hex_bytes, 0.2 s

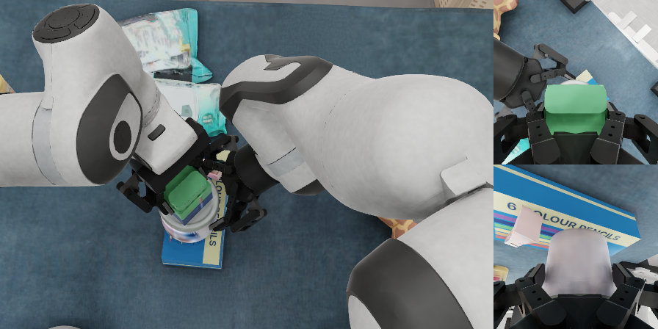R -64 919 242, -67 70 -24, 34 0 -94, 80. L -91 811 230, 26 93 -26, -69 -1 -73, 58. Camera 1027, 0 95 31, 100 0 0

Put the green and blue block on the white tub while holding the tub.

7FD8008038008008008297FA7FB814800800800CAC
